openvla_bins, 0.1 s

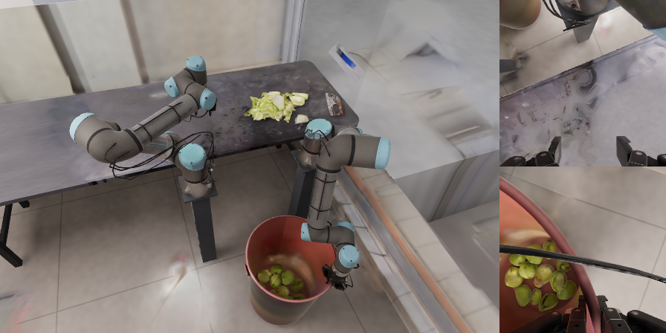R 370 538 1496, -6 64 77, 62 63 -47, 15. L -227 -261 1589, -3 52 85, -100 -7 1, 64. Camera 1251, 2 -66 -75

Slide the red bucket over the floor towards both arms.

129 128 128 128 128 128 1 128 128 128 128 128 128 186
